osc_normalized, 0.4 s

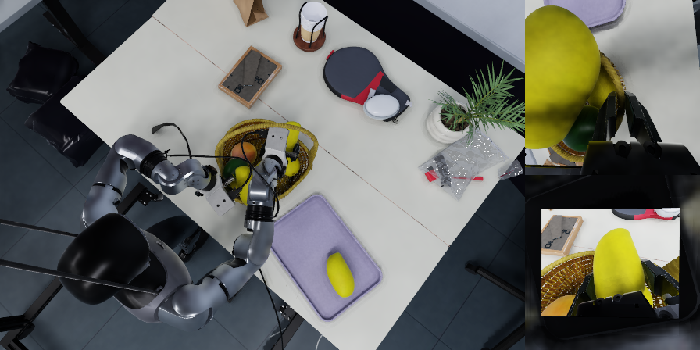R 462 -22 99, 78 24 -58, 40 -90 16, 62. L 261 2 74, 22 -39 -89, -91 24 -33, 11. Camera 146 -216 1075, 20 18 -96, 65 -76 0

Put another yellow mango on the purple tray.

[-0.004, 0.000, 0.003, -0.002, -0.003, 0.008, 0.46, 0.000, 0.000, 0.000, 0.000, 0.000, 0.000, 1.00]
